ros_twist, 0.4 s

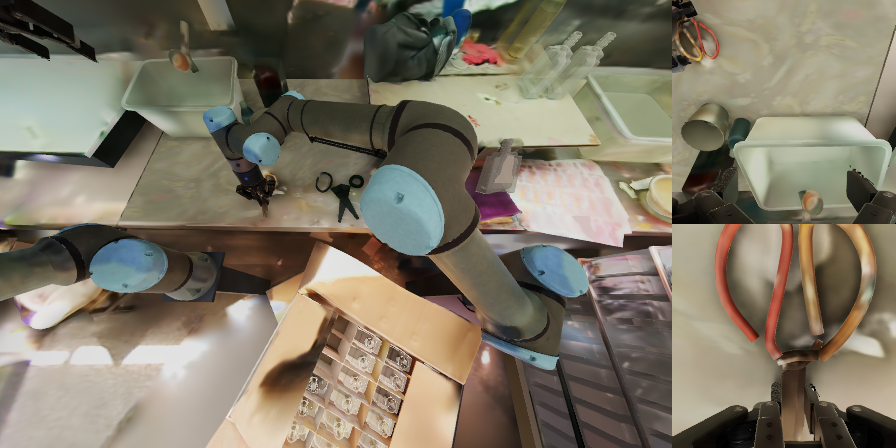R 276 284 19, -21 -3 -98, 20 -98 -1, 21. L 375 533 435, 50 0 -87, 1 100 1, 88. Camera -71 1 648, 38 1 -92, 1 -100 -1

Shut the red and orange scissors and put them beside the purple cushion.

right_twist: {linear: {x: 0.002, y: 0.001, z: 0.016}, angular: {x: -0.03, y: 0.15, z: 0.00}}
right_gripper: {position: 0.009}
left_twist: {linear: {x: 0.000, y: 0.000, z: 0.000}, angular: {x: 0.00, y: 0.00, z: 0.00}}
left_gripper: {position: 0.088}
